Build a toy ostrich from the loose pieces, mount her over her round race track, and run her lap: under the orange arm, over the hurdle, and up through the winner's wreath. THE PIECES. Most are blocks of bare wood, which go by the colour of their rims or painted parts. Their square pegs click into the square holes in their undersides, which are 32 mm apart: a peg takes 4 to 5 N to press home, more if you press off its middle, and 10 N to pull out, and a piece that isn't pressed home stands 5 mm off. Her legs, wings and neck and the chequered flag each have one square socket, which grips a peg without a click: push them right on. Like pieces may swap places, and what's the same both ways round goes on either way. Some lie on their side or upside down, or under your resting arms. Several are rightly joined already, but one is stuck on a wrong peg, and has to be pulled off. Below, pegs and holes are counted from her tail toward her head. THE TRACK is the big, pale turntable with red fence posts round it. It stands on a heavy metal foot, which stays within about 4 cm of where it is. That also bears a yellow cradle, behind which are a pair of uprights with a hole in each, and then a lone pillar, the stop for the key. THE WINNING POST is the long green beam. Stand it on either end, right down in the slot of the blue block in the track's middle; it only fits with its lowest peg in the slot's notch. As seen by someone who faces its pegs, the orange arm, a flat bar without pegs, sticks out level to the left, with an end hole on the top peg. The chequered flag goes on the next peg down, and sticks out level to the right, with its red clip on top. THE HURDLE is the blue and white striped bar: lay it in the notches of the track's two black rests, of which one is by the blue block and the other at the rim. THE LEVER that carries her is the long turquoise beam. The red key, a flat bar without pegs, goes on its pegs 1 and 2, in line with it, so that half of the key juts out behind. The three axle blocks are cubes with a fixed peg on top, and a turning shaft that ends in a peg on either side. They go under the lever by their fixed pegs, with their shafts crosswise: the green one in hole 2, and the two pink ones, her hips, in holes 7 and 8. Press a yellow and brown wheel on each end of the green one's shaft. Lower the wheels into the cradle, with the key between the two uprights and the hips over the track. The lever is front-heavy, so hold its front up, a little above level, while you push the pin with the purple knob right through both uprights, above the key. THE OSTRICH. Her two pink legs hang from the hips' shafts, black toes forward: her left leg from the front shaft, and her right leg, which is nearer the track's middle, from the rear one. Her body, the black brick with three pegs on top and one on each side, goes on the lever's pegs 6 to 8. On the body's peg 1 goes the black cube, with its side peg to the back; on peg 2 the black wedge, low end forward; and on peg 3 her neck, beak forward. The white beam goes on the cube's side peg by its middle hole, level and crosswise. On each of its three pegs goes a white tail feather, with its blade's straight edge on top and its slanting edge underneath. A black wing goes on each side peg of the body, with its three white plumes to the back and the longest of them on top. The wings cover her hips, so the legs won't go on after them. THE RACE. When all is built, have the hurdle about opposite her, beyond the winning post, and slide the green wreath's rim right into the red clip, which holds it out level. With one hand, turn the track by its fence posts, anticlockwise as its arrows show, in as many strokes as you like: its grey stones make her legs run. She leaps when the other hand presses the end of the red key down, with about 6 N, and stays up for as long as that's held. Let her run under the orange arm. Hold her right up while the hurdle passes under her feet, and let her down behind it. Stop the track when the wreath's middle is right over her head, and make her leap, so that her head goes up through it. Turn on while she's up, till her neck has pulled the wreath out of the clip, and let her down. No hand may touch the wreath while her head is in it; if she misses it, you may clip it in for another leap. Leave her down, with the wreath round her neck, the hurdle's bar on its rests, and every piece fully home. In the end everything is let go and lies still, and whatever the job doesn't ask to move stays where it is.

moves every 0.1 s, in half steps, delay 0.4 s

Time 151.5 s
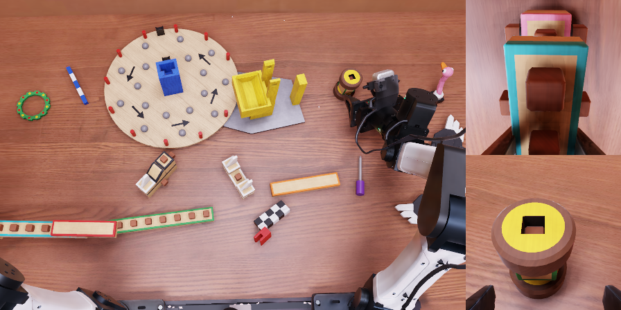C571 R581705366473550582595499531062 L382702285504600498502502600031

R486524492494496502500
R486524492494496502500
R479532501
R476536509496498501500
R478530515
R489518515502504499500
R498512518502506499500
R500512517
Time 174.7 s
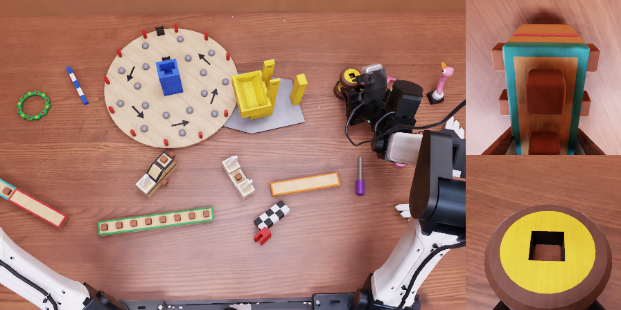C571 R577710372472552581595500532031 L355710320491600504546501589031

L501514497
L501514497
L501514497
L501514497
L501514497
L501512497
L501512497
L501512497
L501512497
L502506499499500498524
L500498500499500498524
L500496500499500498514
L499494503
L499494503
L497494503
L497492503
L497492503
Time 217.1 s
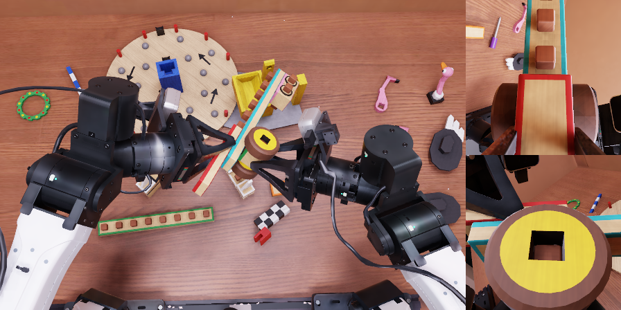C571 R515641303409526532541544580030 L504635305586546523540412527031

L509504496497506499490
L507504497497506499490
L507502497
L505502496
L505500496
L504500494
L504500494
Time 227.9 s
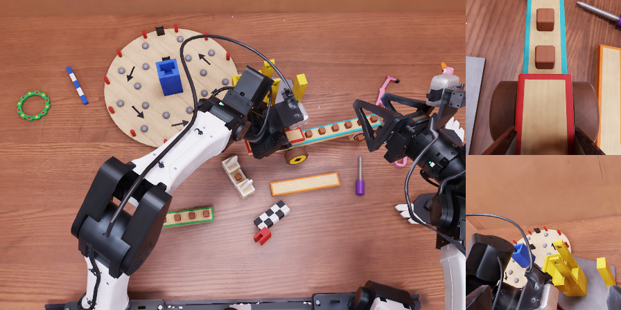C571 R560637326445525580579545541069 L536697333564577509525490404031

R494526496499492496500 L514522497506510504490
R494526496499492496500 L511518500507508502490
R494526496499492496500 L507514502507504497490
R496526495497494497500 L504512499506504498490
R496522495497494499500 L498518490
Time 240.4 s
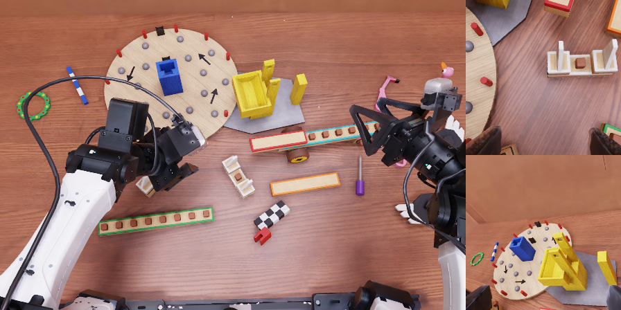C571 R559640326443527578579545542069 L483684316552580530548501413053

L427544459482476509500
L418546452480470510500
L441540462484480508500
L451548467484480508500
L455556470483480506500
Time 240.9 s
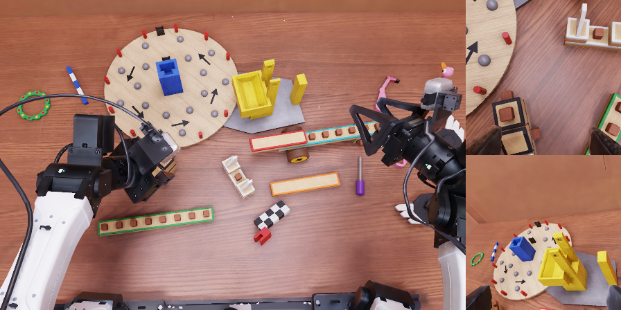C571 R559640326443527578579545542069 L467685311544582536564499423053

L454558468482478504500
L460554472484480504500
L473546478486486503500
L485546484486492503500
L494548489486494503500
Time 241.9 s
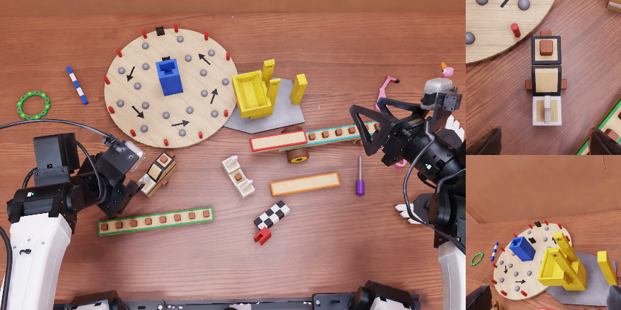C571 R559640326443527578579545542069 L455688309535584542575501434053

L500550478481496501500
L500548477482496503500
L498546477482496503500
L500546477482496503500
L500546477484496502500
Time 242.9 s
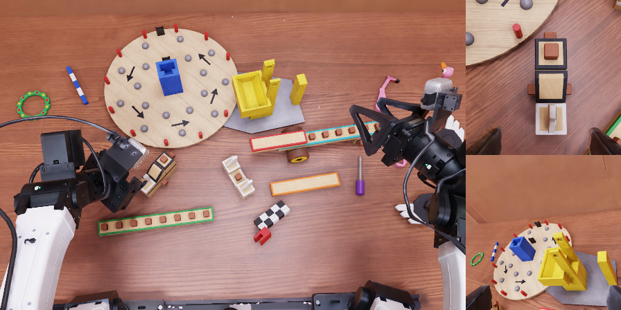C571 R559640326443527578579545542069 L456691310535584540575500434053

L499542479484496502500
L499542479484496502500
L500536483485498501500
L500522489492498501500
L500510494
L499506496
L499504498
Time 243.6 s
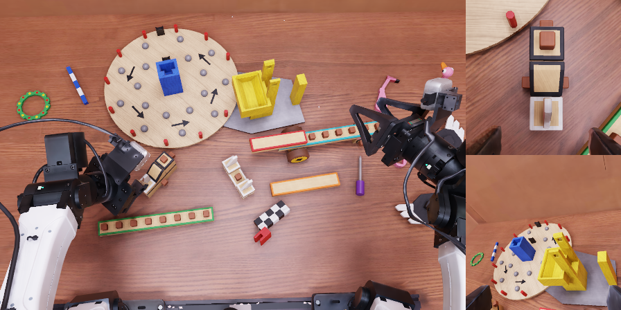C571 R559640326443527578579545542069 L456695308534587536576497435053

L499504498
L499504498
L499504498
L499504498
L499504498
L499504498
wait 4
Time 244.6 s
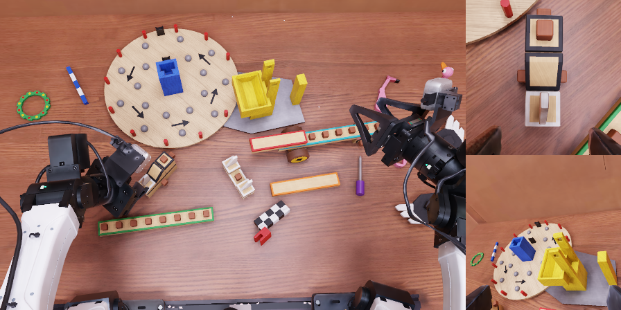C571 R559640326443527578579545542069 L456696308534587535576496436053

L500502500500500500483
L500502500500500500483
L500500500500500500492
hold
hold
hold
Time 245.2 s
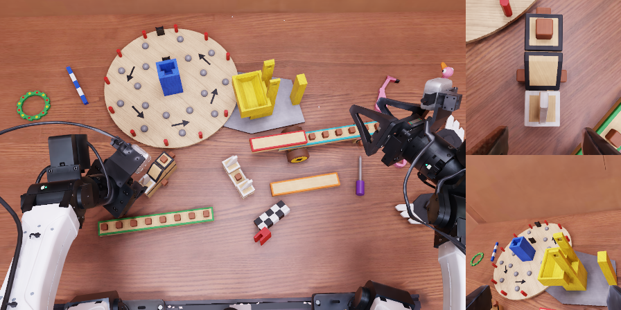C571 R559640326443527578579545542069 L456696308534587535576496436037

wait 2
L504512505503500501500
L507526508504498505500
L507526502
L508526499
L507522506501498502500
L508522505
L507520502
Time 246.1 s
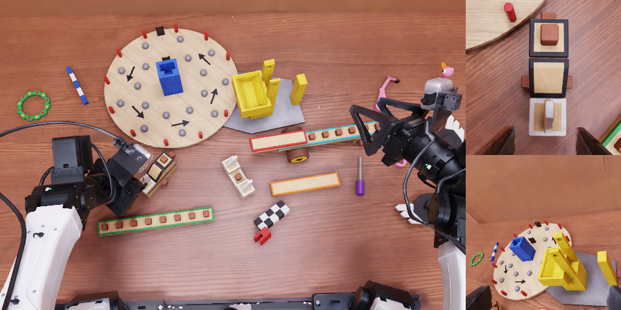C571 R559640326443527578579545542069 L457699309533587537576499435037

L507516502
L508516503
L508516503
L508516503
L504510500
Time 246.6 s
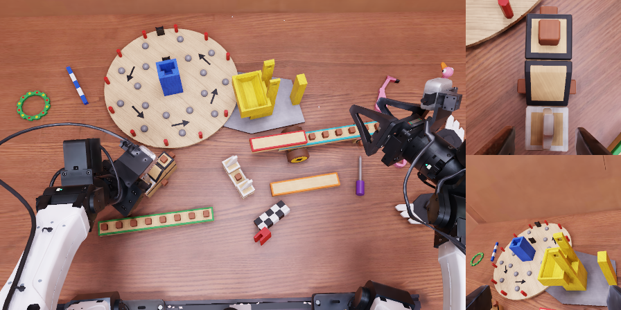C571 R559640326443527578579545542069 L458702310531587538577500436037

L504506499
L504504499
L504502499
L503502497
L503502497
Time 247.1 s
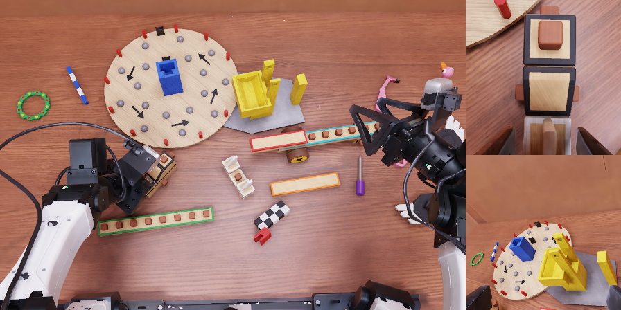C571 R559640326443527578579545542069 L458705311531587538577500436037

L504502499
hold
hold
hold
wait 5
L500500500501500502464
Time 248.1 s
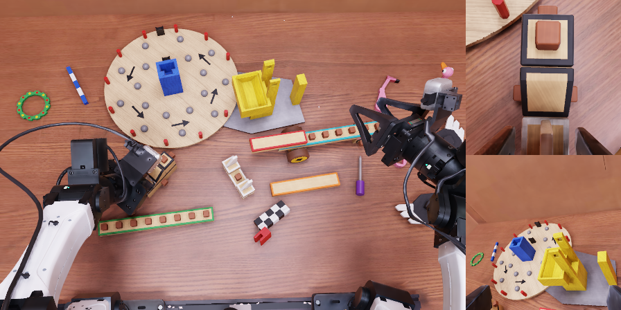C571 R559640326443527578579545542069 L459705311531587538577500436037

L499500498501500502464
L499500498500500500489
hold
hold
hold
hold
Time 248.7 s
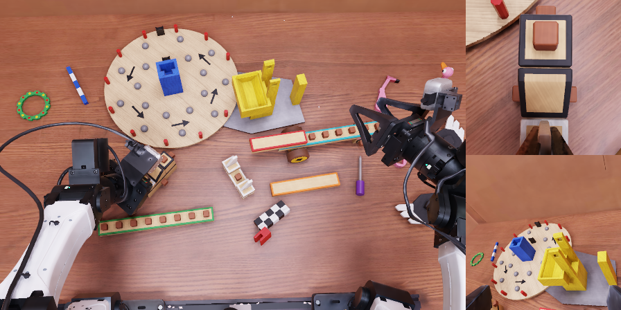C571 R559640326443527578579545542069 L459705311531587538577500436005

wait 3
R494490496495502504488 L500470504504500500496
R486480492490504508488 L500442511509500501496
R483472489488506509494 L499422520513500501496
R483462489487510511500 L517404534523508504496
R483464489483512513500 L538394537531516508496
R486470490482514513500 L547402529529518508496
R486478492476516515500 L556410524531518510496
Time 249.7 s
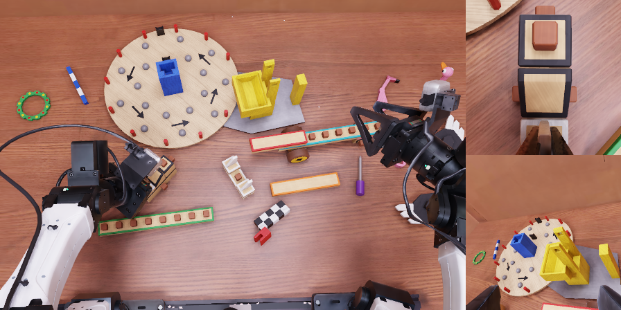C571 R558641325443530576578550538058 L459703308531588535577499436006

R486480492471516515500 L562416522534520511496
R490480495477516513500 L555424522531516510496
R489480498477516513500 L557420526534514506496
R488488496473518512500 L562416528538514505496
R488488496475516512500 L561416526537514503496
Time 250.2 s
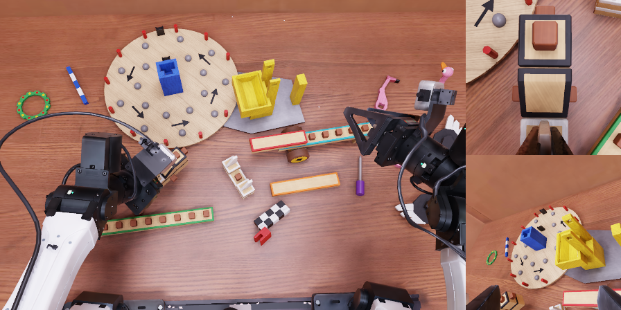C571 R554639322444539574574564522058 L471690309532585543565513425006

R489484498475518512500 L563412525539512500496
R488484496474518510500 L567410524538510499496
R488484496474518510500 L570408523539510496496
R487484494476520509500 L573408524538508494496
R487484494475520507500 L577410522538506492496
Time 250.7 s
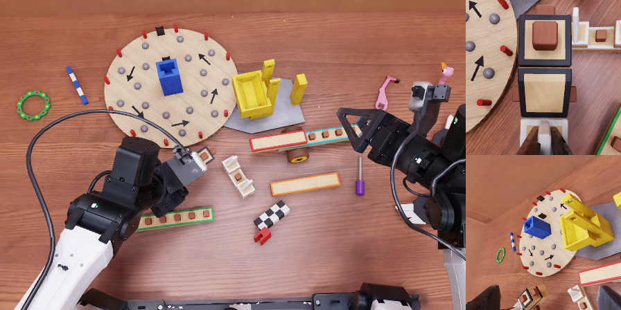C571 R551639319447549569569572503058 L484683310535578551553529420006

R487486494475520507500 L577414522537504490496
R490486495475522507500 L577418522534502489496
R489486493474522505500 L574422521532500488496
R486484492474522505500 L576420520531498486496
R484484491471524502500 L576414520532496482496
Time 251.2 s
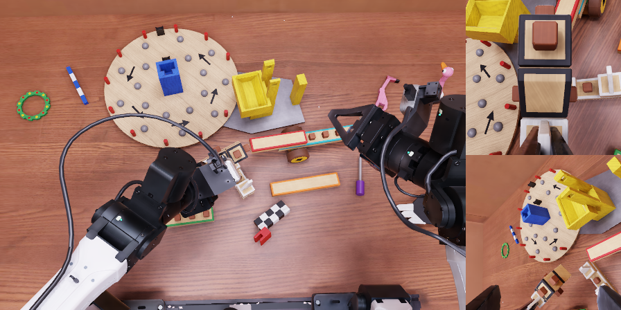C571 R547639317449558563565574485058 L499674310543567560545542421006

R481486490468528501500 L574412521531494480496
R488486496479524501500 L552424519523492483496
R490488495478528498500 L538440516517492487496
R485490489471532496500 L533450513515492488496
R474498495470532494500 L528452513513494489496
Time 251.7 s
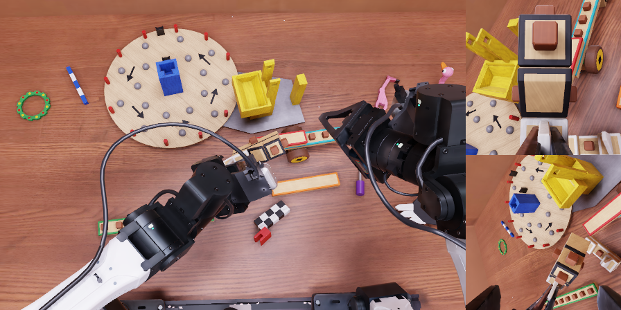C571 R542639313453570554561570462058 L515667311551553568544552427006

R478506504476534494500 L518452514511494489496
R485510506483530494500 L510452515509494490496
R497510508492524495500 L512452515509496490496
R502506510496516495500 L511452513509496490496
R504508511500512496500 L511452513509496490496
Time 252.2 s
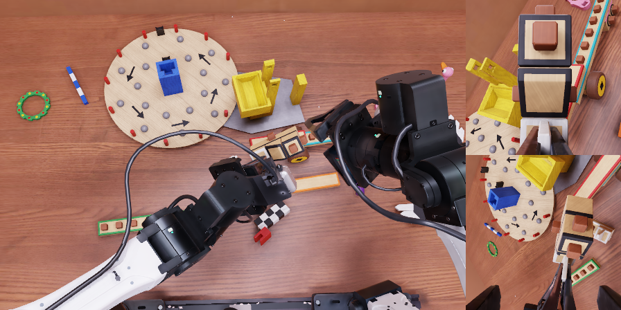C571 R536640311461581544556559441058 L520666311551549571546554430005

R502512510500506496500 L511452513509496490496
R501516508500504496500 L511452513509496490496
R500524506498504494500 L513452512507496491496
R500522506498504494500 L511460511505498492496
R501516504498504494500 L509466507506498493496
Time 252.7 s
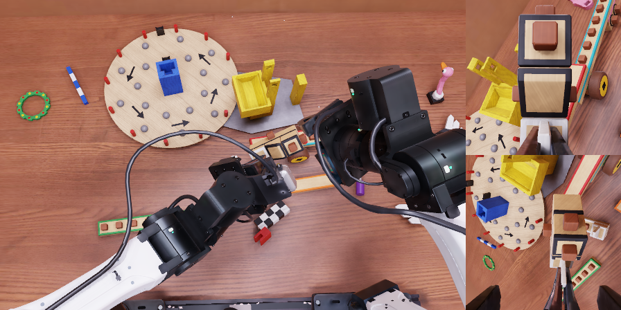C571 R536642312466583543551555434058 L519666311550548572546555430005

R501512502 L507472506504498494496
R501510502 L507472508504498494496
R501510502 L507472508504498494496
R501510502 L507472506504498494496
R501510502 L507472506505500496496
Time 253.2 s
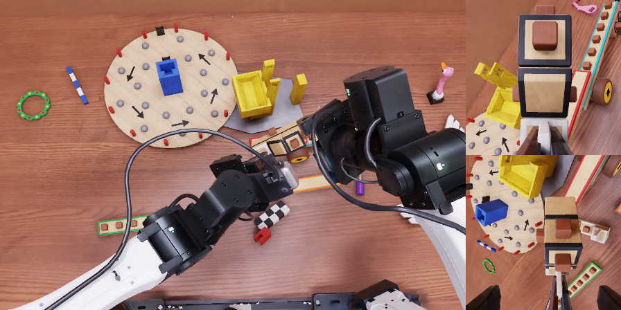C571 R535644312467584543550554433058 L520663312551546573548555432005

R501508504 L507472508505498496496
R501504504 L507472508505498496496
L507472508504498494496
L508470505504500494496
L508470505504500494496
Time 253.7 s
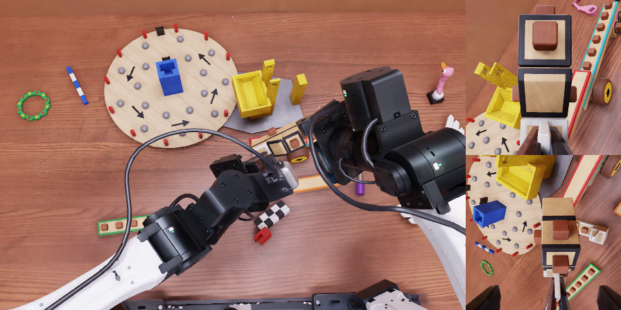C571 R535645313468585543550553432058 L520663312551546573548555432005

L508470505504500494496
L508470505504500494496
L509466507504500494496
L509466507505500496496
L504482505
L500500500
L500504500
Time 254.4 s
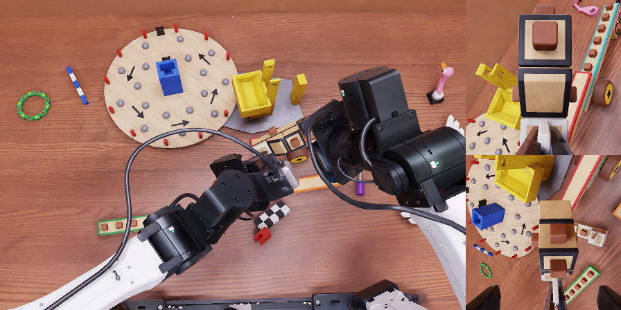C571 R536645313469585543551553432058 L521661313551544573549555432005

L498504501
L498504501
L498504501
L500504500
L500504500
L498504501
L498504501
L498504501
L500504500
L500504500
L498504501
L498504501
R492514507500498500500 L500504500
R486530514498496501500 L500504500
R482548515496494500500 L500504500
R482552513494494500500 L500504500
R487536505494496500500 L498504501
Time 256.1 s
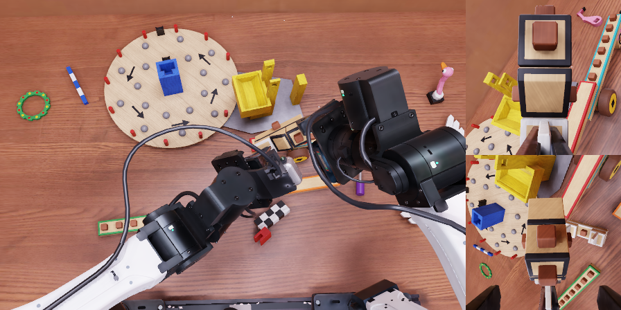C571 R535645314468584544550554433058 L521659313552543574550555433005

R486530503496496501500 L498504501
R487528505 L498504501
R487530505 L497504499
R490528502 L497504499
R490524502 L498504501
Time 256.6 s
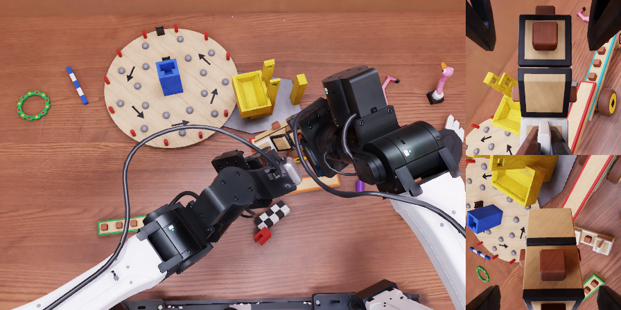C571 R532652318468585543551553433058 L521659313552543574550555433006

R492522501 L498504501
R492522501 L500504500
R494522500 L499504498
R494520500 L497504499
R496516500 L497504499
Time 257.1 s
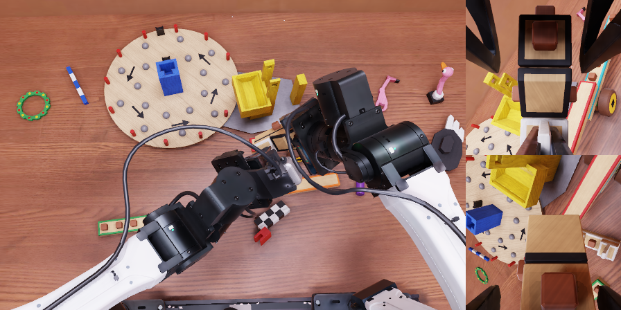C571 R530657320468584543552554434058 L521659313552543574550555433006

R497510497 L497504499
R499508496 L499504498
R499506496 L497504499
R499506496 L497504499
R499506496 L497504499
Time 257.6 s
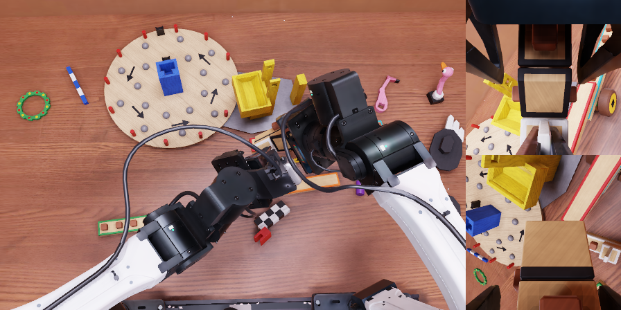C571 R529659321468585542552553433058 L521659313552544574550555433006

R499506496 L497504499
R499506496
R499506496 L497504499
R499504496 L498504501
R499504496 L499504498
R499502496 L499504498
L497504499
L499504498
L499504498
R497498499498500501460 L499506498
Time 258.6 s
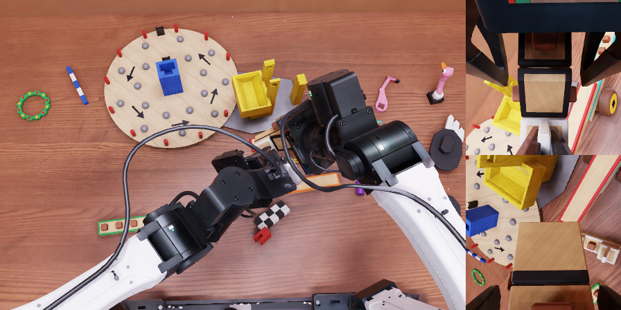C571 R530660320468585542552553433058 L521659313552543574550555433006

R499498498500500500460 L499506498
R500498500500500500464 L499504498
R499498498500498500469 L499504498
R499498498500498500469 L499504498
R499498498500500500470 L499504498
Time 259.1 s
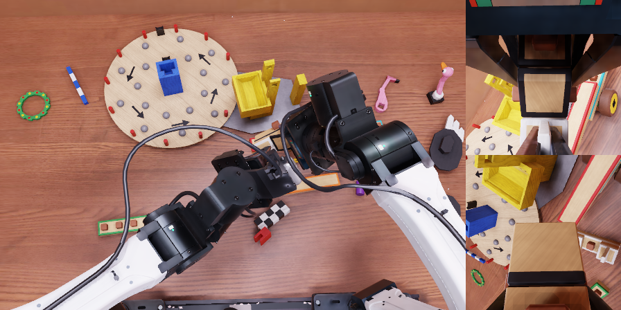C571 R529660320468585542552553433031 L521659313552543574550555433005

L499504498
L497504499
L499504498
L499504498
L499504498
L499504498
L500504500
L500504500
L500504500
L499504498
L500504500
L500504500
L500504500
R512506508500504496490 L506474498505502492496
R523514517502508489490 L513444495511504483496
R533520524503512484490 L518418491515506477496
R536524527503514484490 L520408490516508475496
R544528531503516480490 L523390487518510470496
R549534533502518478490 L527376486521512466496
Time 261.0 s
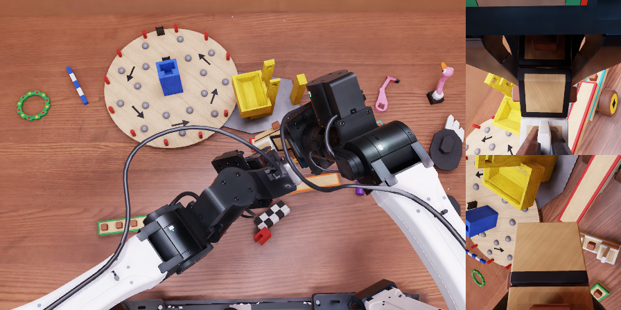C571 R530660320468585542552553433031 L521659313552543574550555433005

R552538536503520473490 L528366483522514462496
R556542536502520471490 L529358481524514461496
R558548536499520470490 L530354478523516459496
R556550535498520471490 L528358477524516461496
R556550535498520471490 L528358477524516461496
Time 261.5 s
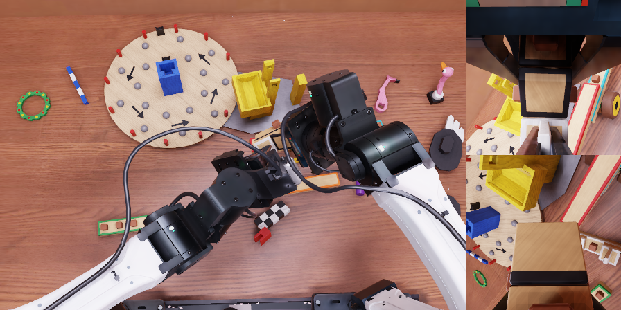C571 R530659321468584544551554433031 L521658313551541575551556435005

R555548533498520473490 L528360477522516462496
R558550534498520471490 L529356474521516460496
R557552532498520471490 L527358475521516460496
R557552532498520471490 L527358475521516460496
R557550532498520471490 L527358475521516460496
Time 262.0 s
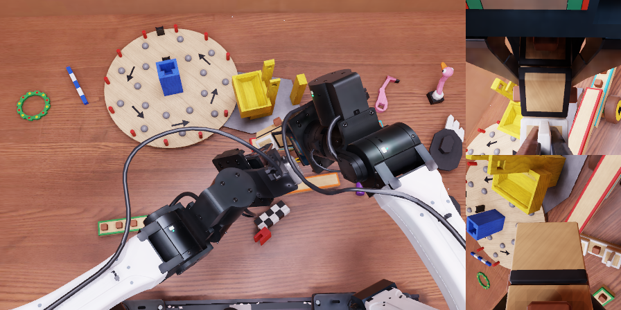C571 R530658321469583545551555434031 L522657314552540576551557435005

R557552532498520471490 L527358475521516460496
R557550532498520471490 L527358475521516460496
R560556533498522471490 L526358473521516460496
R560562533495522470490 L525358471519516461496
R559566531493522471490 L524362472519516461496
R560568533493524471490 L525356471519516459496
R560568533493524471490 L525358471519516459496
R560570533491524471490 L525358469519516459496
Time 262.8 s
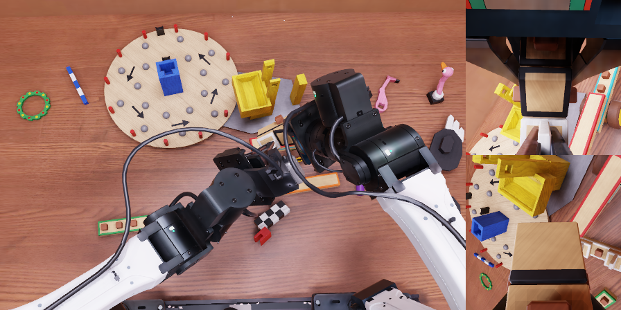C571 R531656322469582548551557436031 L522656314553537576551558436005

R560570533491524471490 L525360469519516459496
R560570533491524471490 L525360469519516459496
R560570533491524469490 L525360469517516459496
R560570533491524469490 L525360469517516461496
R560570533491524471490 L525360469517516459496
R560570533491524469490 L525360469517516459496
R560572533491524469490 L525360469517516459496
R560570533491524469490 L525360469517516459496
R560570533491524469490 L525360469517516459496
R560570533491524469490 L525360469517516459496
R560570533491524469490 L525360469517516459496
R500500500500500500490 L500500500500500500496
hold
R502510506 L502492499
R505510507 L502492499
R504510505 L502492499
R522522518498510490490 L511464494507504489496
R539534530499516481490 L517434489511508479496
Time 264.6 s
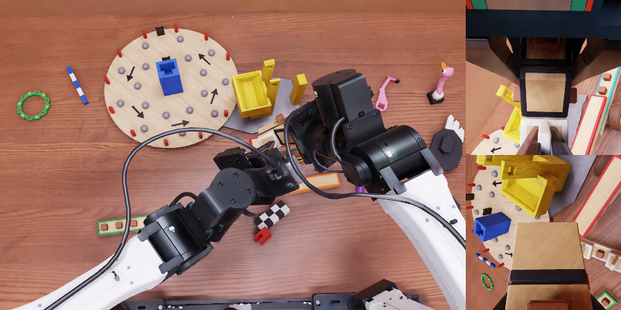C571 R531656322469582549551557436031 L523655314553536577551558437005

R554546542500522472490 L524408485517512470496
R552552540498522473490 L522412483513510472496
R566562544498528467490 L522392474517514466496
R578574549498532460490 L527372469519518459496
R591580553498538454490 L529356463521520454496
R592584551496538455490 L528360462518520457496
R601592554494542451490 L531350456520524452496
R601592552492542452490 L531352456519524454496
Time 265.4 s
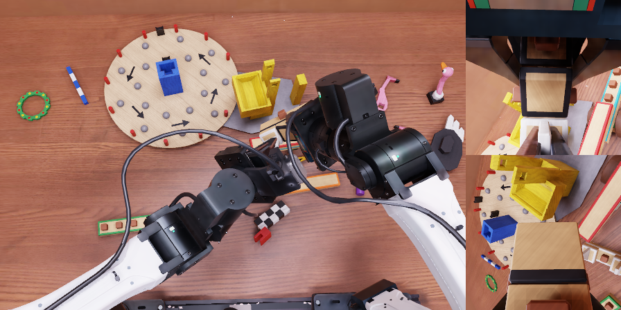C571 R531653323470579553552560439031 L523653315554532578552560440005

R600592550491542452490 L531356456517524455496
R600594550491542452490 L530358455517524455496
R599594548489542453490 L528358455518524457496
R599594548489542455490 L528358455518524457496
R599594548489542455490 L528360455516524458496
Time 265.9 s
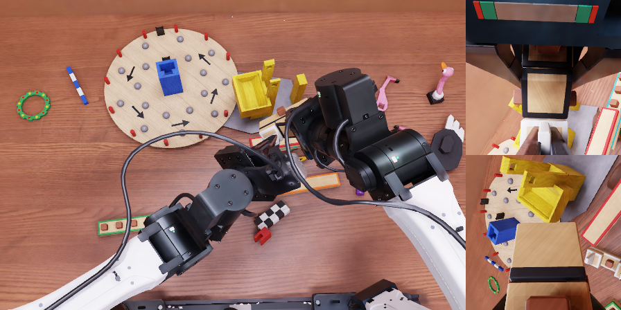C571 R531652324471578555553561441031 L523651315554529579554560441005

R599594548489542455490 L528360455516524458496
R599594548489542455490 L528360455516524458496
R599594548489542455490 L528360455516524458496
R599594548489542455490 L528360455516524458496
R599594548489542455490 L528360455518524457496
R599594548489542455490 L528360455518524457496
R599594548489542455490 L528360455516524458496
R500500500500500500490 L500500500500500500496
hold
R504508505 L503492497
R505512509 L503492497
R505514509 L501494497
R505514509 L501494497
R522524519498510488490 L507464491506504487496
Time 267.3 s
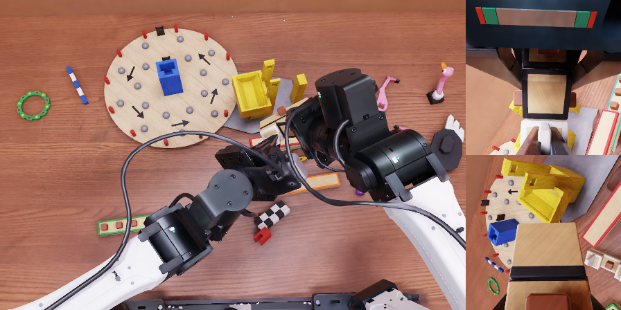C571 R532651324471578556553562442031 L524651315554528579554561441005

R539536530499516479490 L511434485511508479496
R556548541500524472490 L516408479515512471496
R555552539498524473490 L516412479513512472496
R571562542497528465490 L516390468516516464496
R587574549496534456490 L517364459520518456496
R605584557495542448490 L516338451523522448496
R604586555494542449490 L516342451522522451496
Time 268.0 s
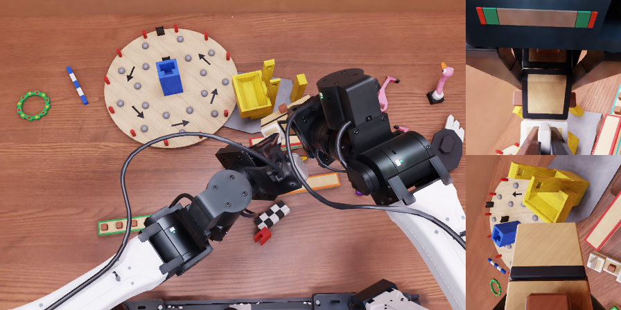C571 R532649324472576559553563444031 L524649316555525580554562443005

R603588553494542451490 L516346451520524452496
R603590553492542452490 L515348449520524452496
R605590552492542452490 L517350449519524454496
R604590550491544452490 L517352449519524454496
R604590550491544452490 L517350449519524454496
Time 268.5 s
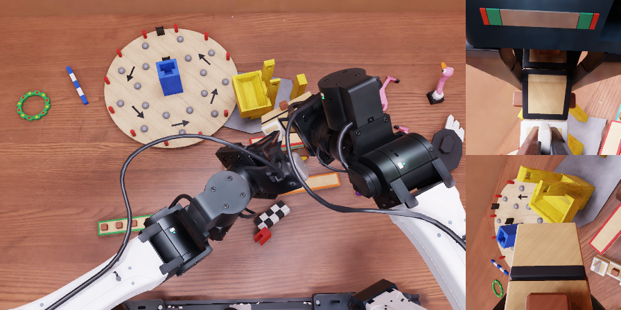C571 R532648325472574561555564446031 L524648316555522581556562445005

R604592550491544452490 L517352449519524454496
R604594550491544452490 L517352449519524454496
R604594550491544452490 L517352449519524454496
R604592550491542452490 L517352449519524454496
R604592550491542452490 L517352449519524454496
R604592550491542452490 L517352449519524454496
R604592550491544452490 L517352449519524454496
R500500500500500500490 L500500500500500500496
hold
R496504500 L502500499
R497510503 L502500499
R498514505
R500518504493502498490 L502506499
R500518504494502500490 L502506499
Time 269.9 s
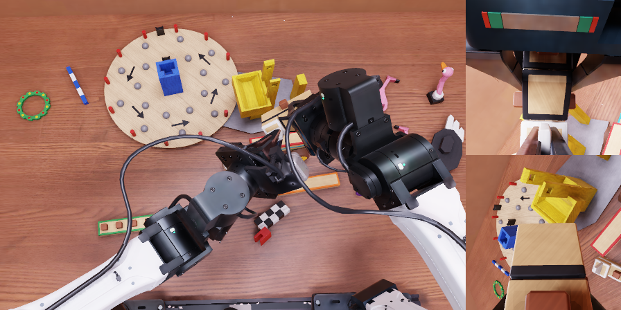C571 R532647325473574562555565447031 L524647316555521581556563446005

R498518505494502500490 L502506499
R500518504493502498490 L502506499
R500518504493502498520 L502506499
R500518504494502500520 L502506499
R500518504494502500516 L500508500
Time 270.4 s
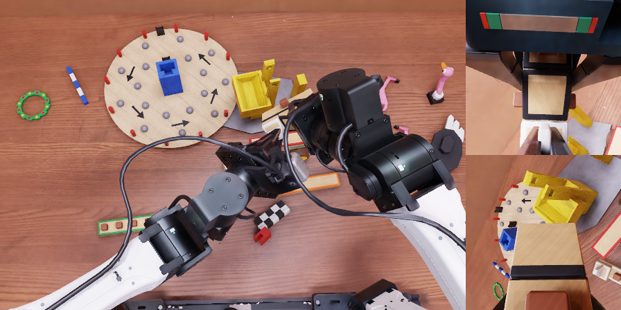C571 R532646325473573563555565448031 L524646316555520581556563446005

R500520504493502498500 L496512501
R502520506495502498500 L496510501
R502520506495502498500 L496510501
R501520504495502498500 L496512501
R500520504495500498500 L496510501
R498516501490498497500 L496510501
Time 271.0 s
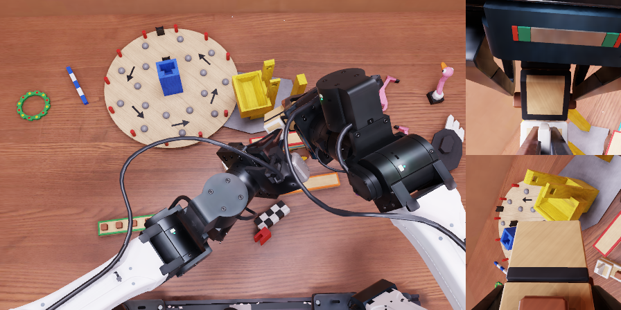C571 R532646325473573562554565447049 L525646316556518581557561446005

R494512496488496496500 L496510501
R491506493487496494500 L496510501
R487498494490494495500 L495514504498498507496
R489498500493496498500 L495516504498498507496
R494498507 L495516504498498507496
R498496511 L496518506498498507496
R500496513 L496520506498498507496
